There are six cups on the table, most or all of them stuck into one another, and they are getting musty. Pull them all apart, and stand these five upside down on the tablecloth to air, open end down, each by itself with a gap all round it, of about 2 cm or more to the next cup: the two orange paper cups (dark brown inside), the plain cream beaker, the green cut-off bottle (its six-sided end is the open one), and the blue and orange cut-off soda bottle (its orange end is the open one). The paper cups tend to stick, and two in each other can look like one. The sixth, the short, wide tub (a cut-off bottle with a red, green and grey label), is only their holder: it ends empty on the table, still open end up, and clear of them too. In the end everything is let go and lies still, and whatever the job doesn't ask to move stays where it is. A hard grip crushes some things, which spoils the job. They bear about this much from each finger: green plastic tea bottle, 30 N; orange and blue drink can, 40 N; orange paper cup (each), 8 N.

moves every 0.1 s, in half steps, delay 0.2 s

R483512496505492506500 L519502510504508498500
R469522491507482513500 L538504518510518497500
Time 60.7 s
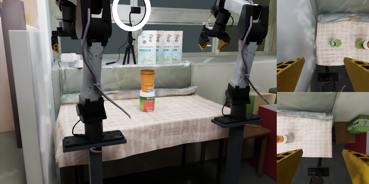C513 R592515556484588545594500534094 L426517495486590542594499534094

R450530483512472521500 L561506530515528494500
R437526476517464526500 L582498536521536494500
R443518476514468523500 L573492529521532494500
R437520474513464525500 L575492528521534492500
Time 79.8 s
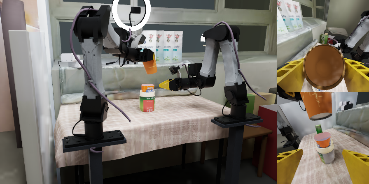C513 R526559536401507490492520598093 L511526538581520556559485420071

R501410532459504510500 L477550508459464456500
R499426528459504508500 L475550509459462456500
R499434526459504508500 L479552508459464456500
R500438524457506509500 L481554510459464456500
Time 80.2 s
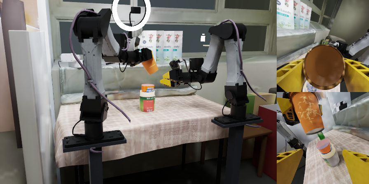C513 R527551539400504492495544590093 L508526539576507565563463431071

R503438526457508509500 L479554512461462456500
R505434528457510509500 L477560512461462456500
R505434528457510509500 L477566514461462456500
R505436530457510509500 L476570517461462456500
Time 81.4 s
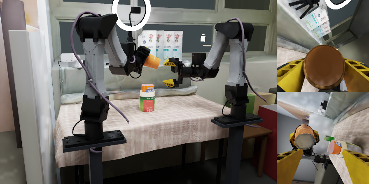C513 R530545544400503501504597524093 L504527543538490592534409476071

R506446536465512510500 L467568509467460457500
R487444530477510508500 L467566508470462459500
R470442523489508509500 L467560508474464462500
R468440519501508510500 L471550507479470472500
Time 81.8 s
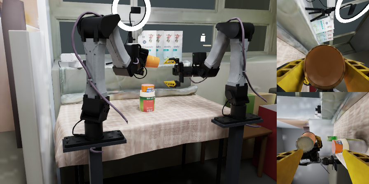C513 R531545547400505505505600501093 L502530543524494597518402489071

R465444514505504510500 L470544503484476482500
R467450513509504507500 L472538499489482489500
R467452513511504507500 L475536495491488495500
R471456511511504507500 L477538492490490497500
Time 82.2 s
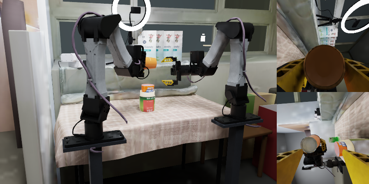C513 R527543548400505507504600494093 L499533544512498599503400498071

R473456511511504507500 L475540491490490499500
R473458513511504507500 L472540487490490501500
R471458513511502507500 L472542485490490501500
R475460513511502507500 L472542485490490501500
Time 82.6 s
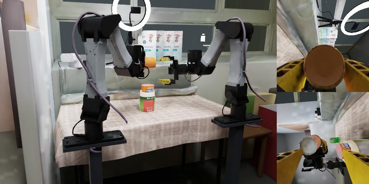C513 R524542548400505508504600494093 L499533544512498599501400498071

R481460512511502507500 L474540487490492503500
R487460511511502507500 L477538488492492503500
R487460511511502507500 L477538490492492503500
R487458511511500509500 L479538490492492503500
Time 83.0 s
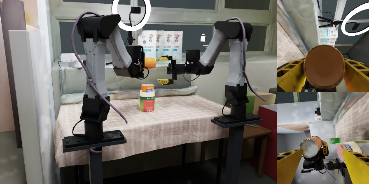C513 R522542548400505508505600494093 L498533543512499599500400499071

R487458511511500509500 L479538490490492503500
R489458509511500509500 L477540490490492503500
R489456509513500509500 L479540490490492503500
R489456509513500509500 L479540490490492503500
